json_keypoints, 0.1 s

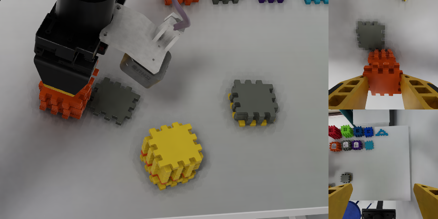R 276 -352 301, 46 1 -89, 0 -100 -2, 94. L 247 114 72, -2 2 -100, -90 43 3, 44. Camera -247 215 721, 54 -24 -81, -15 -97 19
{"right": {"points": [220.8, -354.0, 408.0, 275.7, -295.3, 302.3, 275.8, -409.2, 300.4]}, "left": {"points": [249.8, 111.6, 192.3, 218.8, 127.9, 73.2, 276.1, 100.3, 71.4]}}

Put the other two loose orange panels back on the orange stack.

{"right": {"points": [220.7, -354.0, 408.2, 275.7, -295.2, 302.5, 275.9, -409.2, 300.7]}, "left": {"points": [248.7, 114.9, 202.0, 224.0, 128.1, 81.8, 276.4, 103.5, 82.3]}}
